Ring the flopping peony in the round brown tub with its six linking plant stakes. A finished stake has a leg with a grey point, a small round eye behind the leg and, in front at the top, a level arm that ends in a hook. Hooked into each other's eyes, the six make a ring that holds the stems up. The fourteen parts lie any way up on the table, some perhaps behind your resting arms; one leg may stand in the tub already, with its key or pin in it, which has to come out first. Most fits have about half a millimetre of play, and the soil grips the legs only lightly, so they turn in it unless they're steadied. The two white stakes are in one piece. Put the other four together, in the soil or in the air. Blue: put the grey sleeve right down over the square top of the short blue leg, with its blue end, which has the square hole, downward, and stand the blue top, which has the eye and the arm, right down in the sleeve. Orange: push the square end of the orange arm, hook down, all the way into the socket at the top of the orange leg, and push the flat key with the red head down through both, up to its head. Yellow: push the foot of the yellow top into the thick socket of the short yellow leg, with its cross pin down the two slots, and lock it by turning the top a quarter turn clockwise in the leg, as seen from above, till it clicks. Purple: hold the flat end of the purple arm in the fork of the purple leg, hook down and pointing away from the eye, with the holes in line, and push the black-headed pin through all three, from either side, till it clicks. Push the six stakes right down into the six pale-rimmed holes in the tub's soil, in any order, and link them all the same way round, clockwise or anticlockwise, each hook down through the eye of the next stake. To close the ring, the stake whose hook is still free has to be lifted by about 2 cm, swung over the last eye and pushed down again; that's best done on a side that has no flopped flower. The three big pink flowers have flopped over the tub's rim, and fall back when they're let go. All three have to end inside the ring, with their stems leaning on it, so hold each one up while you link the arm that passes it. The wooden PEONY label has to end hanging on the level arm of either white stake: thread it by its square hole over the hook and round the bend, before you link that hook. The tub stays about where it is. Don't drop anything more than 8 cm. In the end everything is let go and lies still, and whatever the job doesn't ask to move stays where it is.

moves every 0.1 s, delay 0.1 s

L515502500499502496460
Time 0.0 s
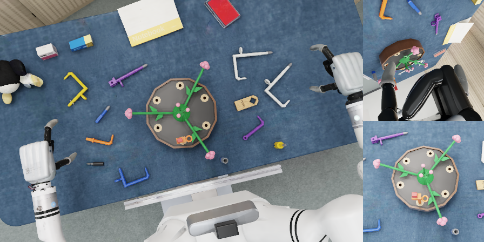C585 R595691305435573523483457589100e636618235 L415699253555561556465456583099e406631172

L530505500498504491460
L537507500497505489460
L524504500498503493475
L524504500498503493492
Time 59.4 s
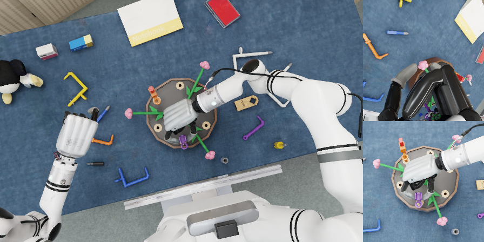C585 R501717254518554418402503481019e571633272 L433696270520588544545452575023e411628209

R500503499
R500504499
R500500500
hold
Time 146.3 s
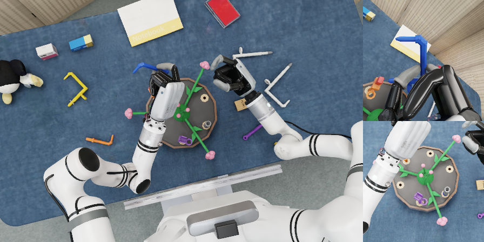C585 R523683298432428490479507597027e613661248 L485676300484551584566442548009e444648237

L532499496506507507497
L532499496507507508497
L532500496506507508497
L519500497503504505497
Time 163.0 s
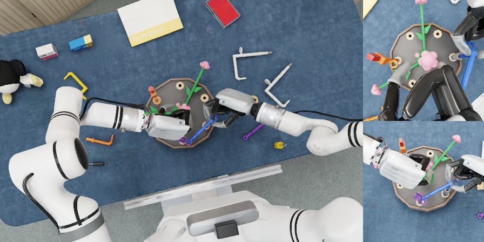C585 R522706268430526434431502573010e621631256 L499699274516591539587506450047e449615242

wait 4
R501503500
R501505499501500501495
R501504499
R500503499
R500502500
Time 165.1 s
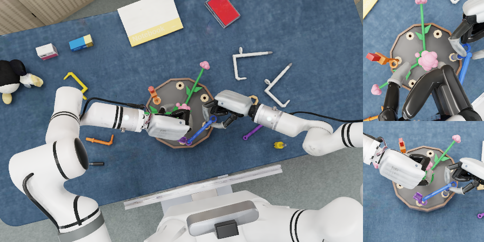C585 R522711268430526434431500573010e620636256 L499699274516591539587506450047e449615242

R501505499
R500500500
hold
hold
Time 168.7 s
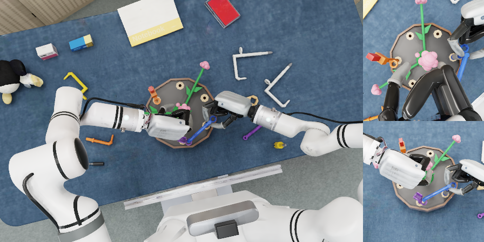C585 R522714268429525434432498573010e619641255 L499699274516591539587506450047e449615242

R502505500
R500500500
R500500500500500500495
hold
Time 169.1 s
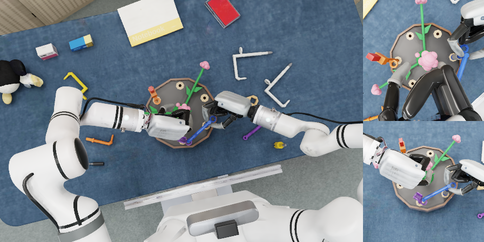C585 R522714268429525434432498573010e619641255 L499699274516591539587506450047e449615242

hold
hold
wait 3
R501501500
R502502500
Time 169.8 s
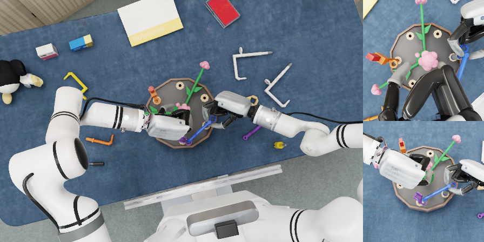C585 R522714268429524434432497573010e619641255 L499699274516591539587506450047e449615242

R502503499
R501504499
R501504499
R500500500500500500495
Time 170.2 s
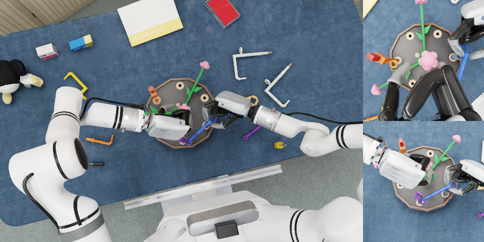C585 R522714268428524434432497573010e619641255 L499699274516591539587506450047e449615242

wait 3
R500500500499500499495
R500500500499500497495
R500499500499500496495
R499498501499500497495
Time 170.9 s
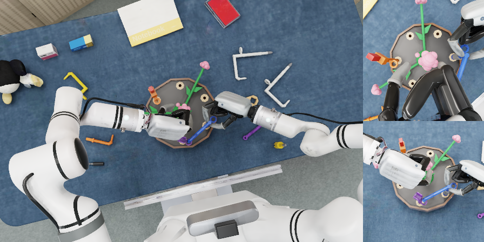C585 R522714268429525434432499573010e619641255 L499699274516591539586506450047e449615242

hold
R500501500
R501502500
R501502500
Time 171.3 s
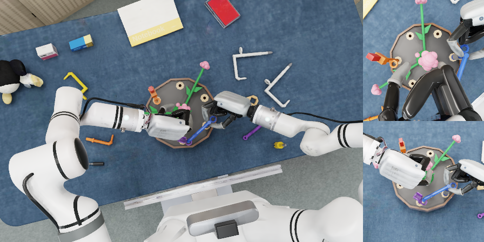C585 R522714268430526434432501573010e619639256 L499699274516591539586506450047e449615242

R500503500
R500503500
R501503500
R501503500
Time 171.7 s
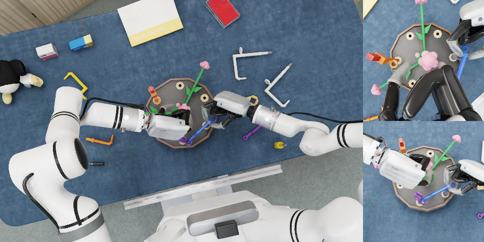C585 R522715268430526434432501573010e619640256 L499699274516591539586506450047e449615242

R501503500
R501503500
R500503500
R500503500
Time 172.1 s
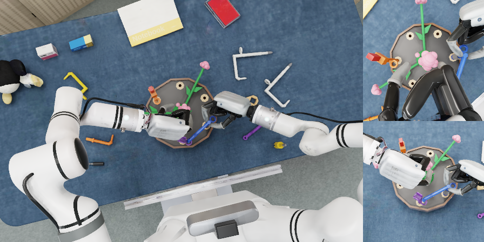C585 R522715268430526434432500573010e619640256 L499699274516591539586506450047e449615242

R501504499
R502505499
R500500500500500500495
hold
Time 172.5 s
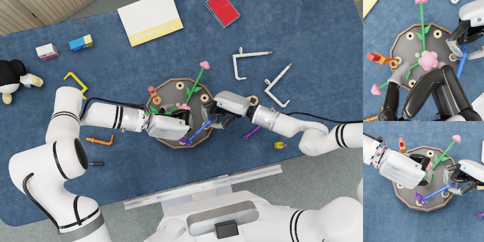C585 R521715268429526434432500573010e618641256 L499699274516591539586506450047e449615242

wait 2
R501501500
R502501500
R502501500
R501502500
R501503500
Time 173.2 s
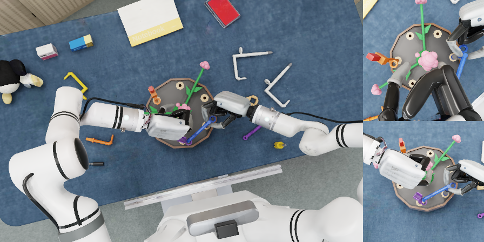C585 R522715268429526434432500573010e619641256 L499699274516591539586506450048e449615242

R501503500
R501504500
R500500500
hold
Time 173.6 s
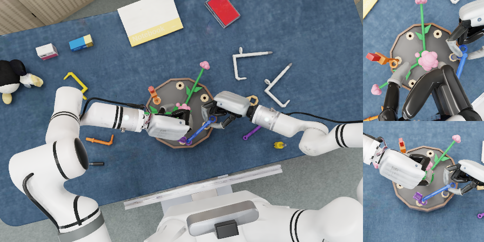C585 R521715268429526434432499573010e618641256 L499699274516591539586506450048e449615242

hold
hold
hold
L505501492503500500500
L510502485505500499500
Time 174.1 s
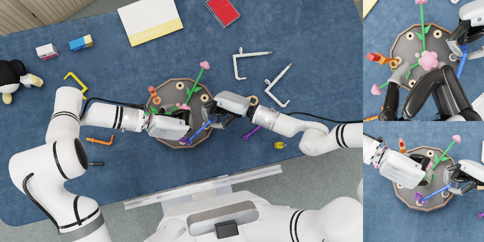C585 R522715268429526434432500573010e619641256 L499699274517590540586506450048e449614242

L512504482505500499500
L511505483506500499500
L511507483506500499500
L511508483506499498500
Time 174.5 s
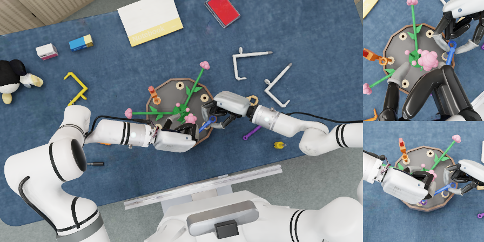C585 R522715268429526434432500573010e619641256 L504701266519586548586509450048e448612241

L510509483505499498500
L510511483505499499500
L510512484506499499500
L510514484505499498500
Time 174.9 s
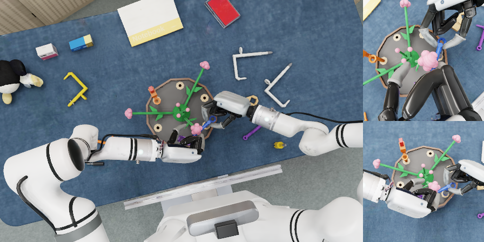C585 R522715268429526434432500573010e619641256 L508704259521580556586512451048e446615241

L504512483503499499500
L499509481502500499500
L495504482
L493503483
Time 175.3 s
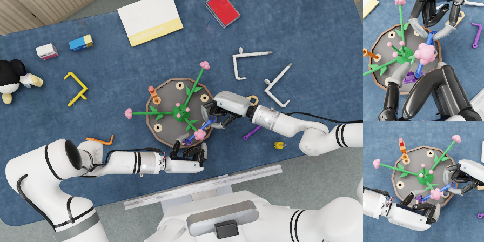C585 R522715268429526434432500573010e619641256 L510708252522576561587513452048e443620240

L493501487
L495501494
L496500495
L496500494
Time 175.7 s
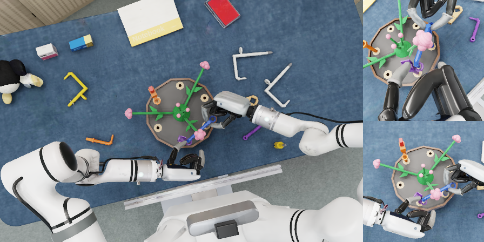C585 R522715268429526434432500573010e619641256 L508708248522576560587513452048e441621239

L495501493
L495501494
L496500494
L496500493
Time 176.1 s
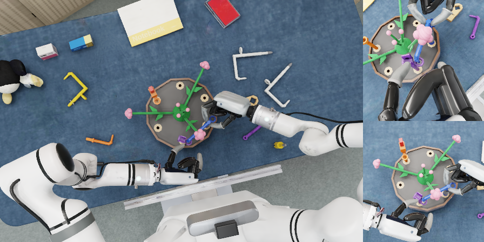C585 R522715268429526434432500573010e619641256 L507708245522576560587513452048e440621239

L497501496
L498501499
hold
hold
